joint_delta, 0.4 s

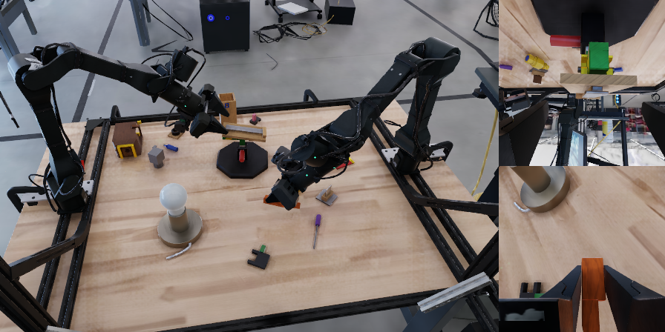R joints 22 100 55 -5 18 53, -106 -43 82, 8 69 -72, 81 -47 -36, 18. L joints 29 94 58 -7 30 -156, 133 43 149, -12 -79 -59, 99 -15 -1, 79. Camera -659 95 726, 72 -11 -69, -15 -99 0

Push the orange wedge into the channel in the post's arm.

R521459477470575698482 L500500500500500500501
